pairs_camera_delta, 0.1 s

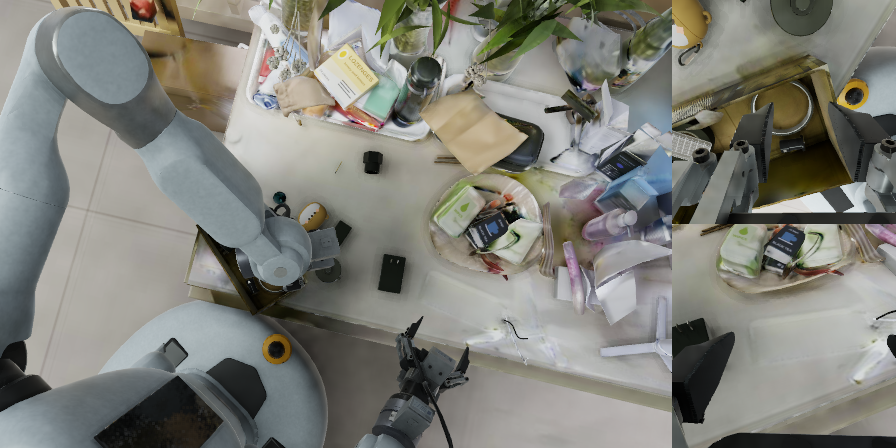R 204 203 1062, 46 -58 67, 83 55 -9, 98. L -83 91 1097, 0 19 98, 24 95 -19, 40. Camera 1220, -1 -13 -99

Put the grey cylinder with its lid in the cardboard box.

L: position x=+51 y=-3 z=+20 rotation rx=+4.1 ry=+6.9 rz=+4.7 grip=+1
